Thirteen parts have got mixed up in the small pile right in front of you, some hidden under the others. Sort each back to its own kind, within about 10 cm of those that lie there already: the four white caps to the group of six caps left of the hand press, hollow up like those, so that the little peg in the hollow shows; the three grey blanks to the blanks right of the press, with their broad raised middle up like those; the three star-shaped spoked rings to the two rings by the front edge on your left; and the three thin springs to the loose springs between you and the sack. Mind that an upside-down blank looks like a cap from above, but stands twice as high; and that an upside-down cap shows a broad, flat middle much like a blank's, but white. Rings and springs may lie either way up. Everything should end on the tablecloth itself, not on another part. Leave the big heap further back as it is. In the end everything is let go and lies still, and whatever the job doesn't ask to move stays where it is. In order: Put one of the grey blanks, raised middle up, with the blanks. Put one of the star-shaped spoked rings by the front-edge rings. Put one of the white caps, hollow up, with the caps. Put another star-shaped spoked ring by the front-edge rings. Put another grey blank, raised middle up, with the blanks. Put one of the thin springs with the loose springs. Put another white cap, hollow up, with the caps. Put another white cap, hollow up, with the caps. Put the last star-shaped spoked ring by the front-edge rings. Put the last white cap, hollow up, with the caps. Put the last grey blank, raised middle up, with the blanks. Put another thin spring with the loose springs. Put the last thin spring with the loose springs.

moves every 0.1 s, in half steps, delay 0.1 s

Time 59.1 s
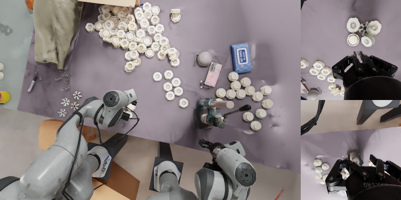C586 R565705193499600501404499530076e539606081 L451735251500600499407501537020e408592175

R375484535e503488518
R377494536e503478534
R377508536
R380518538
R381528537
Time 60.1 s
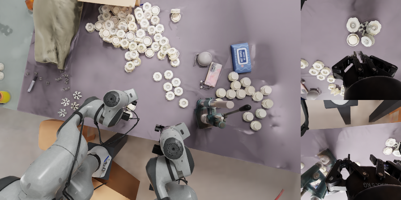C586 R511710210499600500404499530076e540595104 L451735251500600499407500537020e408592175

R485512503
R496506500
hold
R500504496
R500504496
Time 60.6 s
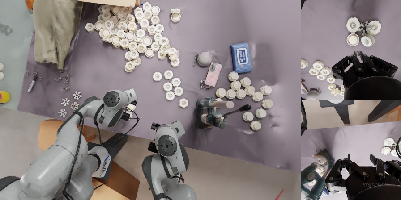C586 R507711212499600500405499530076e538593109 L451735251500600499407500537020e408592175

R500504496
R502504497
R501502498
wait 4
L474498513500496500490
L448494525500492500490
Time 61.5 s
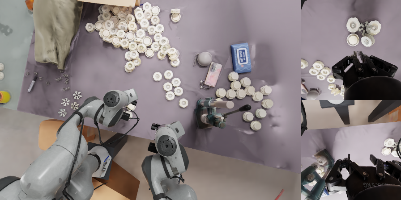C586 R507711211500600500405500530076e538593109 L450735252500600500407500536020e407592175

L408492541500488500490
L395488545500488500490
L386490549500486500490
L386492549500486500490
L386494551498486499490
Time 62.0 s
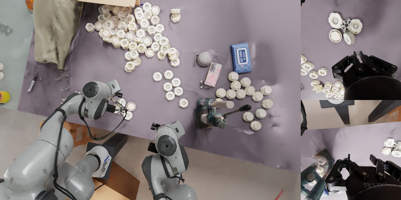C586 R507711211500600500405500530076e538593109 L423733264500600500403500523020e402592178

L387498554498486499490
L389500555498486499490
L390502553500486500490
L390504553500484500490
L390504553499484497490
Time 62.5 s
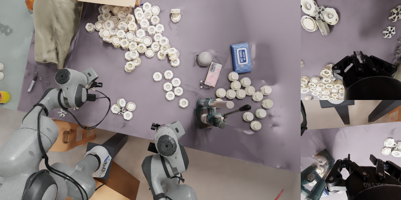C586 R507711211500600500405500530076e538592110 L392733278499600500400499509020e398595186

R475506504500492500500 L390508553499486497490
R447512508500484500500 L389508555499486497490
R407524517500476500500 L389512555498486499490
R389530523498470499500 L390514556498486499490
R381536525498466499506 L390518556501486498490
